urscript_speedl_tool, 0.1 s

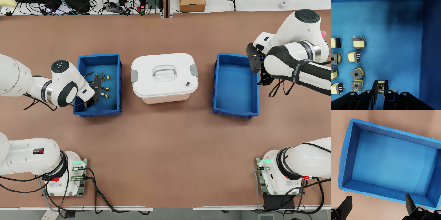R 414 800 462, 0 100 1, -12 -1 99, 90. L -409 1005 419, 0 100 -1, 5 -1 -100, 15. Camera 1040, -1 94 35, 100 1 0

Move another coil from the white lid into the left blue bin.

speedl(in_tool([0.000, 0.000, 0.000, 0.00, 0.00, 0.00]), a=5) # right
rq_move(0) # right
speedl(in_tool([0.004, -0.003, -0.001, 0.00, 0.00, 0.00]), a=5) # left
rq_move(245) # left
